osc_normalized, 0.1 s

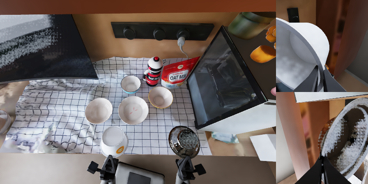R 409 -193 47, 65 10 75, 72 22 -66, 2. L 326 182 90, 70 5 71, -70 -10 70, 7. Base. Camera 374 57 695, 47 11 -88, 23 -97 0

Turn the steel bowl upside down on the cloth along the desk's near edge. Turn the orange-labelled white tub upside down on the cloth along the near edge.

[0.000, 0.000, 0.000, 0.000, -0.006, 0.001, 1.00, 0.000, 0.000, 0.000, 0.000, 0.000, 0.000, 1.00, 0.000, 0.000, 0.000]
